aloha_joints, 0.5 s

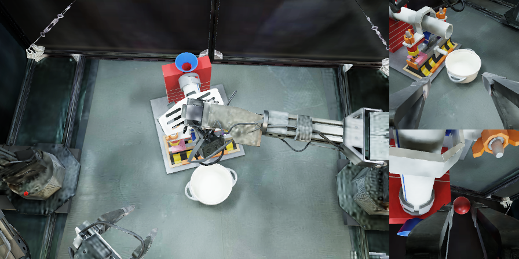R joints -8 24 -22 -25 65 -124, 159 80 209, 44 32 -84, -55 83 4, 18. L joints -55 4 23 67 94 -123, -122 139 233, 72 -62 -31, -64 -77 3, 59. Camera -180 24 943, 36 2 -93, 5 -100 0
[-0.964, 0.068, 0.406, 1.165, 1.636, -2.148, 0.99, -0.142, 0.419, -0.381, -0.438, 1.133, -2.160, 0.30]

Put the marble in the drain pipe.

[-0.964, 0.068, 0.406, 1.165, 1.636, -2.148, 1.00, -0.229, 0.397, -0.404, -0.528, 1.084, -2.194, 0.09]
